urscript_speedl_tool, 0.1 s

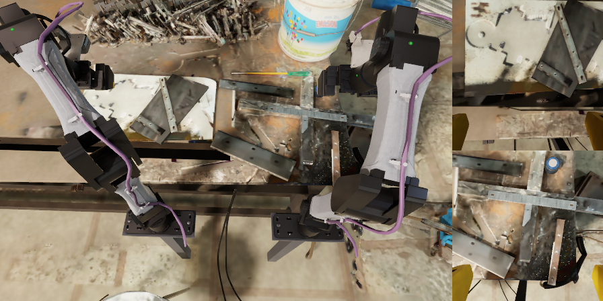R 300 519 461, -1 88 47, 100 1 -1, 93. L -348 534 488, 3 88 47, 100 -2 -1, 93. Camera 803, 1 88 48, 100 -1 0

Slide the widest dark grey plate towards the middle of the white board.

speedl(in_tool([0.000, 0.000, 0.000, 0.00, 0.00, 0.00]), a=5) # right
rq_move(0) # right
speedl(in_tool([0.012, 0.130, 0.098, 0.27, 0.00, -0.48]), a=5) # left
rq_move(0) # left
